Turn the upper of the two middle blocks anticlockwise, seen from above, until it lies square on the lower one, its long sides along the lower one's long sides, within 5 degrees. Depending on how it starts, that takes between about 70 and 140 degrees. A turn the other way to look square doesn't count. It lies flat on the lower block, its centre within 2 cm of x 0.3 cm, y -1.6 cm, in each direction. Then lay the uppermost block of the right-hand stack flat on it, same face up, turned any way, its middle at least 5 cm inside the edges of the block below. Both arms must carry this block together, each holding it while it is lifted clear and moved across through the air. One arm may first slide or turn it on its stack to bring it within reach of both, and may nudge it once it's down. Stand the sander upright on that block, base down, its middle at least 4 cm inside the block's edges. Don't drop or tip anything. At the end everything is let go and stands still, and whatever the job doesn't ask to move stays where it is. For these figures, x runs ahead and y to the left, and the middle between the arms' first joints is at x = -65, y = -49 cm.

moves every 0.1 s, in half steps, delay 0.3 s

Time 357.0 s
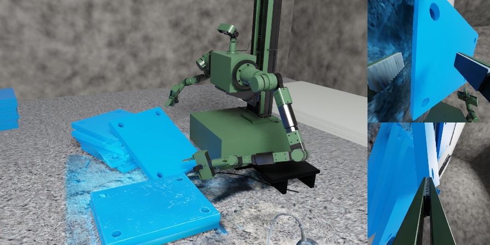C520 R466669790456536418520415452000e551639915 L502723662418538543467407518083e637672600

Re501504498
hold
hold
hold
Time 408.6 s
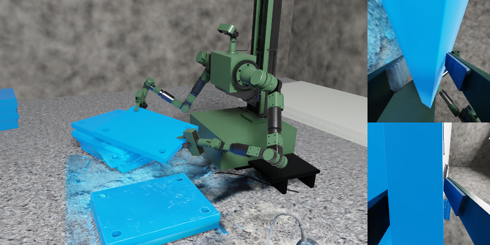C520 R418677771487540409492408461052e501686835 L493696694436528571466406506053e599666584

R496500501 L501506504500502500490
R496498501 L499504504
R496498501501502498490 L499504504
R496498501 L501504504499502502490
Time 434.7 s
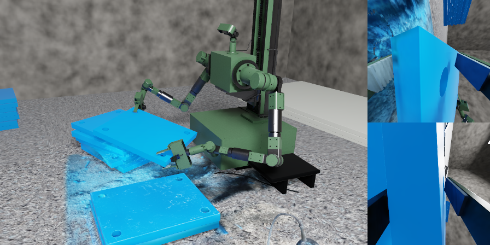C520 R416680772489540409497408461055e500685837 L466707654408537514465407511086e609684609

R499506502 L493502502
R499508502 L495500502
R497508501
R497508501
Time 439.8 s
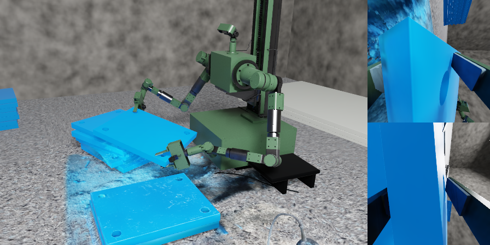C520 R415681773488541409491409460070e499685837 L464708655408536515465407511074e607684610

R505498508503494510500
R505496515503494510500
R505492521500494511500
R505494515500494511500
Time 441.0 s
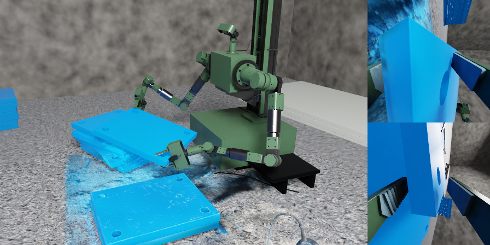C520 R416675782487541410491409460065e498684843 L464708655408536515465407511074e607684610

R505490517502492511500
R504486512503494510508
R505480508501494509507
R505476508500494511500
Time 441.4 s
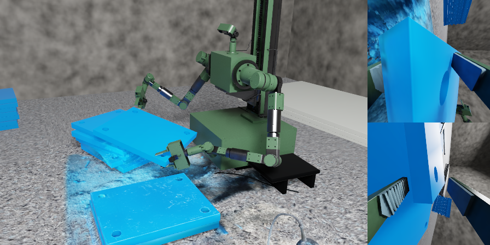C520 R417673786488541410492409460065e497683845 L464708655408536515465407511074e607684610

R505476510502494511500
R504480508502494511500
R504480506500494511506
R504478506500494511506
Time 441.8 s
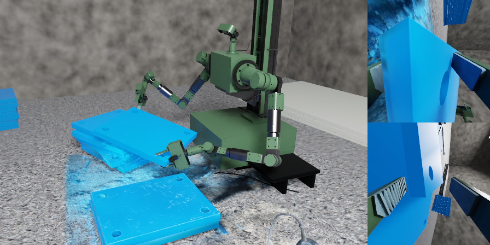C520 R417668788488541410491409460072e496682847 L464708655408536515465407511074e607684610

R504476508502494511500
R502482505502494511500
R502482505502494511500
R504478506502492511500
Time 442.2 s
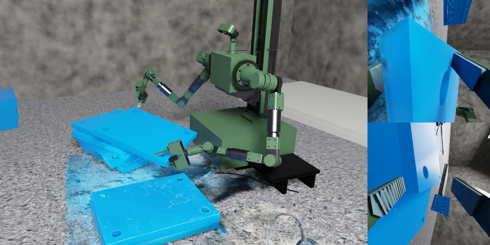C520 R418663790487541410491409460078e494680848 L464708655408536515465407511074e607684610

R503486503502492511500
R504492501501494509500
R504494501501494509500
R502496501502494511500
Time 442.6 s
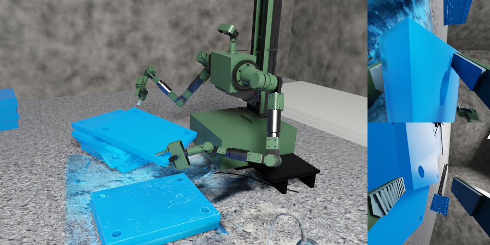C520 R418658791488541410492409460078e492679848 L464708655408536515465407511074e607684610

R503500499502494511500
R503502499502494511500
R503504499502494511500
R503504499500494511500
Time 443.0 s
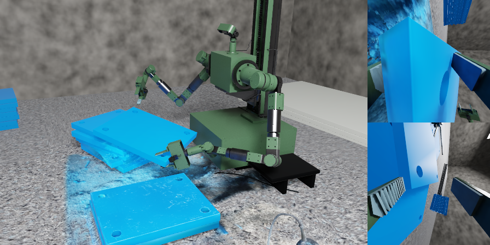C520 R418657792488541409491409460078e491678849 L464708655408536515465407511074e607684610

R503502499500496506500
hold
hold
hold
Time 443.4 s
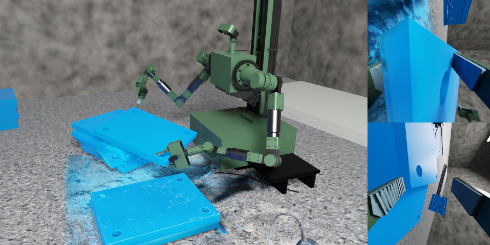C520 R418657792488541409496409460078e491678849 L464708655408536515465407511074e607684610

R502502507501502498500e503500510
R503504527498506493500e515498535
R507508551497512484500e532494569
R514510573497518478500e549486603
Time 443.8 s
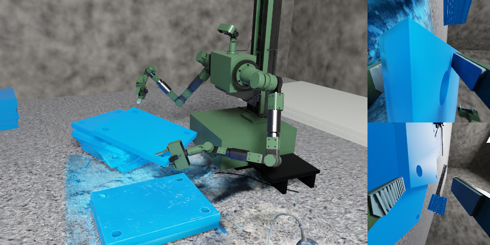C520 R418657792488541410496409459078e493678852 L464708655408536515465407511074e607684610

R521506589496520471500e565472630
R528498598496522464500e574452646
R534488600496524458500e581428656
R538476593496526454500e583400658
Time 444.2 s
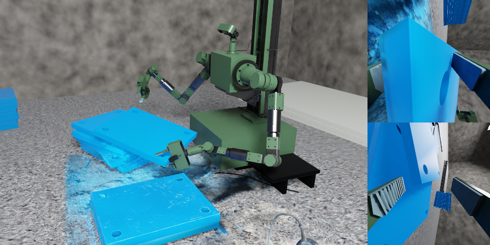C520 R421658806484540410477410464078e501674870 L464708655408536515465407511074e607684610

R539466580495526449500e577372650
R536458560494524447500e564348634
R530452539493524442500e543330614
R524450517494524440500e523318589
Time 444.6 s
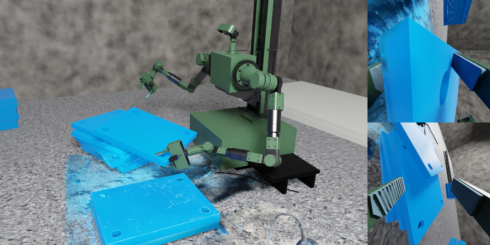C520 R428653825480541411441423477078e516654900 L464708655408536515465407511074e607684610

R517456495496522441500e500318564
R509466480498520442500e482328538
R503476469498520446500e469344516
R500486464500518453500e463368501
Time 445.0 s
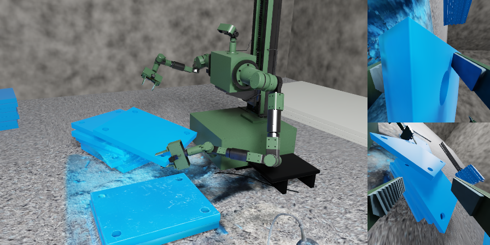C520 R432642828483544412411454494078e522621919 L464708655408536515465407511074e607684610

R500498464500516460500e462396493
R500506470501512468500e466424489
R497498484502506484500e479456492
R500500494500502494500e491484497
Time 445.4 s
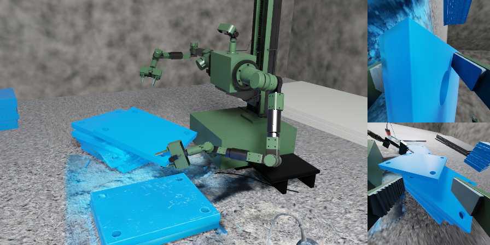C520 R433639821488548413401489508078e517594922 L464708655408536515465407511074e607684610

hold
hold
hold
hold
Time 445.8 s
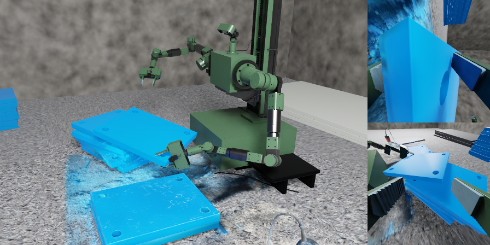C520 R433638819489549414401497511078e513586921 L464708655408536515465407511074e607684610

R496504505501500496500e494490498
R487510519507504486500e480464491
R475518533512508473500e460434477
R462518539516510461500e436412459
R453520536522512453500e410402437
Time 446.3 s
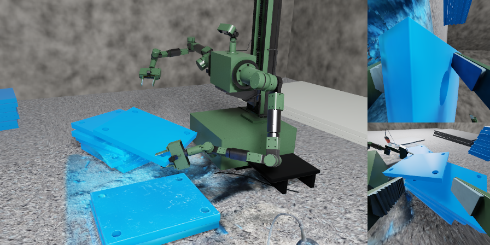C520 R431639821490551415401501512078e510582919 L464708655408536515465407511074e607684610

R442518519522514451500e389404414
R434516495522512451500e370418389
R433520463520510450500e358442365
R435526427517506453500e357472350
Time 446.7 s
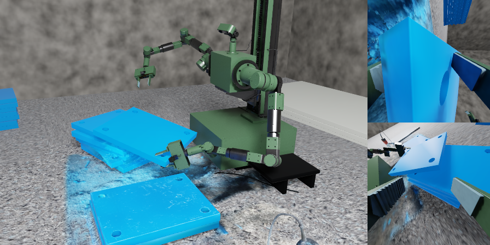C520 R421643828501564423408530524078e493566906 L464708655408536515465407511074e607684610

R446534397514502456500e364502342
R460544377510500461500e381528341
R477548372506496466500e402544353
R490546381504494472500e427552375
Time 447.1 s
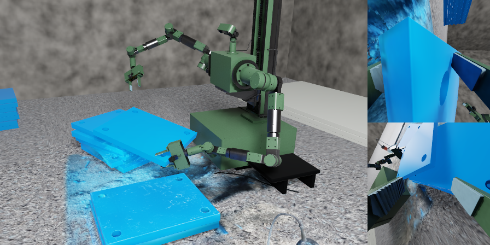C520 R407647815519569430425556535078e467558879 L464708655408536515465407511074e607684610

R501538404504496478500e452546406
R504524442500498487500e475528446
R502510477e490512479
R501502496
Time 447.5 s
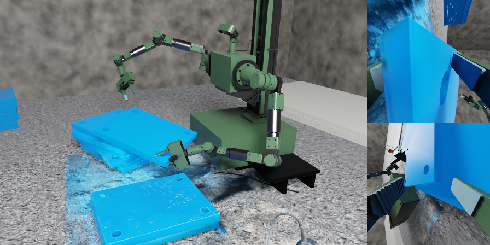C520 R404656790536566434437570535078e451565855 L464708655408536515465407511074e607684610

hold
hold
hold
R500504500
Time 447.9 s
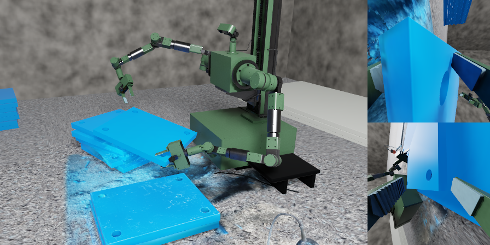C520 R405656787537564433439571534078e448568849 L464708655408536515465407511074e607684610

R501508496
R505516493500500500505
R508522490500500500505
R510522491
R509520493
R507518492
R507518492
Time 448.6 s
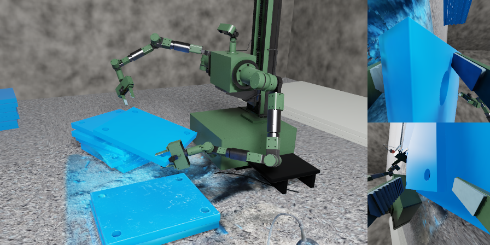C520 R406660786537565433439571535083e448569849 L464708655408536515465407511074e607684610

R504510495
R503510497
R504512495
R504512495501500498500
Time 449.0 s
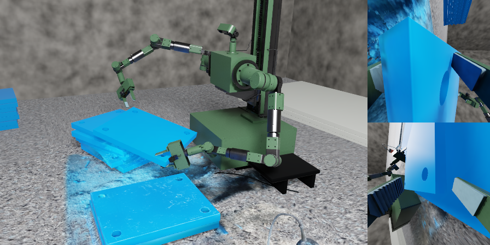C520 R407664785537565433439571535083e448570849 L464708655408536515465407511074e607684610

R504510495
R506510496
R504510495
R503508497
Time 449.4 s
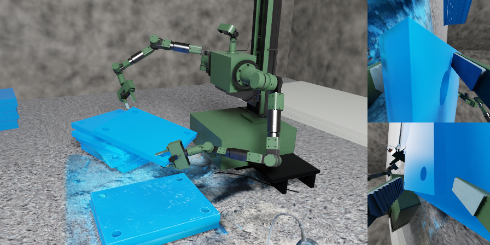C520 R408666784538564433439571535083e447571848 L464708655408536515465407511074e607684610

R503506497
R501506496
R501506496
R503506497
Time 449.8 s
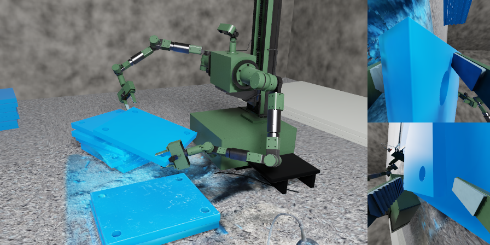C520 R409668783537565433439571535083e447572848 L464708655408536515465407511074e607684610

R503506497
R503508497
R503508497
R503506499
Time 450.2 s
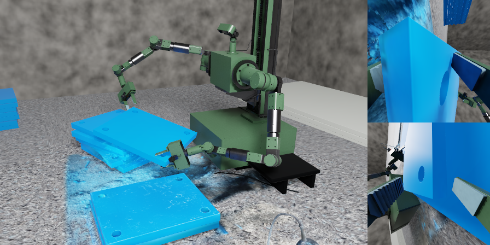C520 R409669783537565433439571535083e447572848 L464708655408536515465407511074e607684610

R501506498
R501506496
R503506497
hold
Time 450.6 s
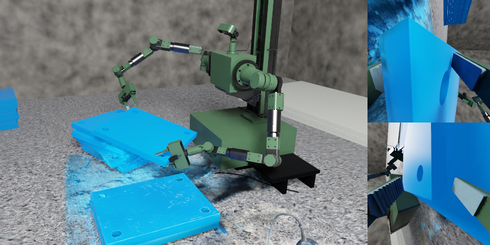C520 R410671782537565433439571535083e446573848 L464708655408536515465407511074e607684610

hold
hold
hold
R500502494502498501500
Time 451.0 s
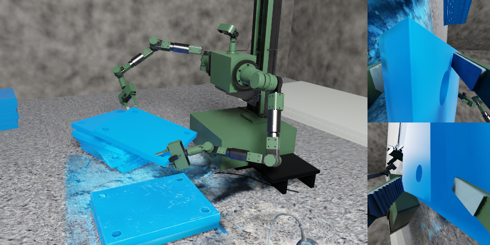C520 R410671782537565433439571535083e446573847 L464708655408536515465407511074e607684610

R500504487
R504510482
R508516484
R507512492
R505510491
R507510488
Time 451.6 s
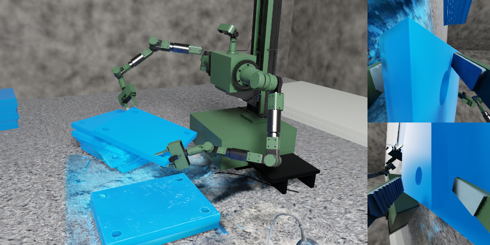C520 R411673779538565434439571535083e446574845 L464708655408536515465407511074e607684610

R509512488
R505510491
R505508491
R505508491
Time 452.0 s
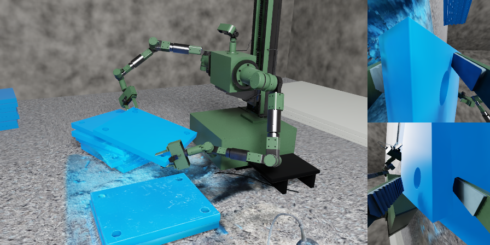C520 R412675777538565434439571535083e445574845 L464708655408536515465407511074e607684610

R505508491
R505508491
R505506493
R502504494
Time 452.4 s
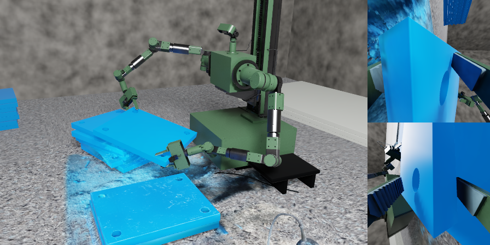C520 R413677775538565434439571535083e445575844 L464708655408536515465407511074e607684610

R501504496
R504504495
R504504495
R504506495
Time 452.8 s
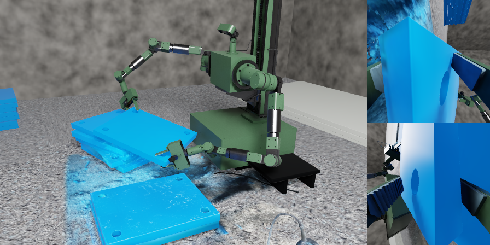C520 R414678774538565434439571535083e445575843 L464708655408536515465407511074e607684610

R504506495
R504504495
R504504495
R503504492
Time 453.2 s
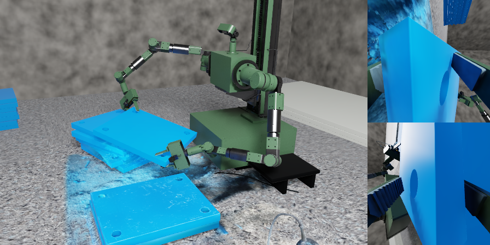C520 R414679773538565434439571535083e445576843 L464708655408536515465407511074e607684610

R503504492
R504504495
R503504497
hold
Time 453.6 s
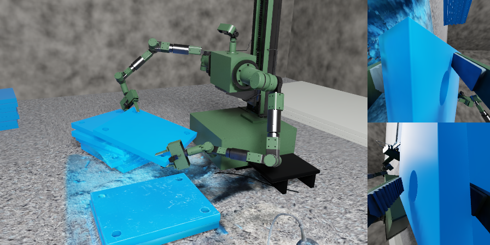C520 R415680772538565434439571535083e445576842 L464708655408536515465407511074e607684610

hold
hold
hold
R499500502
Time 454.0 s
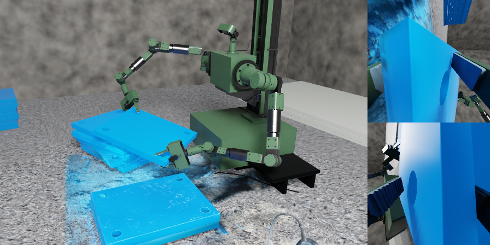C520 R415681771538565434439571535083e445576842 L464708655408536515465407511074e607684610

R499498504
R499498504501498498492
R499498504501498498492
R499500502500500500488
R500500500500500500490
R500498500500500500495
R500500500500500500495
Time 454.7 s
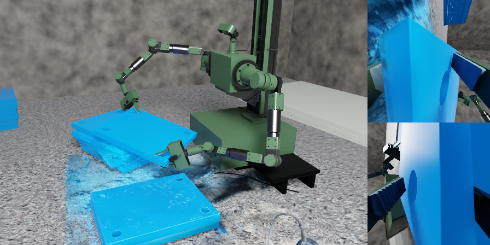C520 R415681772539565435439571535074e444576842 L464708655408536515465407511074e607684610

R500500500500500500495
R500500500500500500485
hold
hold
hold
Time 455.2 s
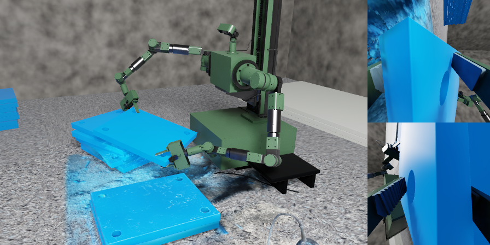C520 R415681772538565435439571535072e444577842 L464708655408536515465407511074e607684610

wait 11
R502498501
R500498500 L500498500
R500498500 L500496500
R500496500 L500496500
R500494500 L498494499
R500492500 L500490500
R500492500 L499490502
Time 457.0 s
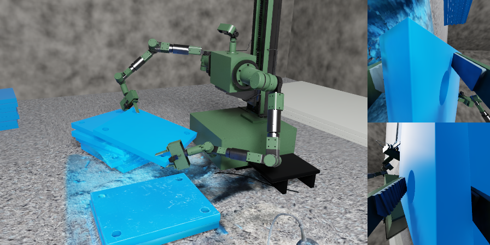C520 R415681772538565434439571535071e445576842 L464708655408537515464407511075e607684609

R500492500 L499490502500500500490
R500492500 L499490502
R501492498 L499488502
R501490498498500499490 L499486502
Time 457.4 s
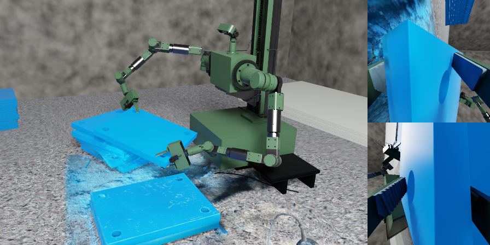C520 R416680772539566435439571536070e445576841 L465709655409539514462408512076e607684609

R501490498 L497486501
R498490499 L497486503
R500500500500500500490 L500500500500500500490
R500500500500500500490 L500500500
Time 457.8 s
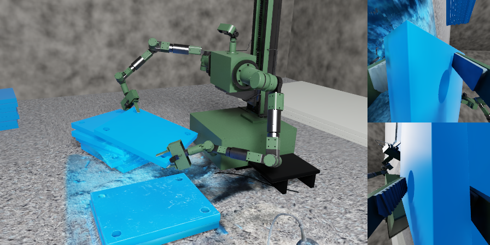C520 R417680772540565436440572536069e445575841 L465709655409540514461409513076e606683608

R498500499 L493486502
R497506501 L497500503
L497506503
L499504502
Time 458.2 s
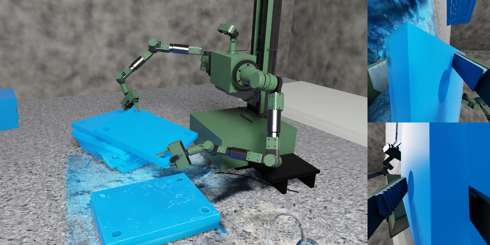C520 R417680772540565435441572536068e445576842 L465710655410540513461409513076e606683608

L501500503
L501508503
L499506502
hold
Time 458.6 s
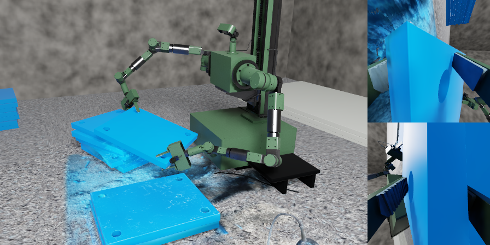C520 R417679772540564435442573536066e445576842 L465711655409540514462408513076e607684609

hold
hold
hold
hold
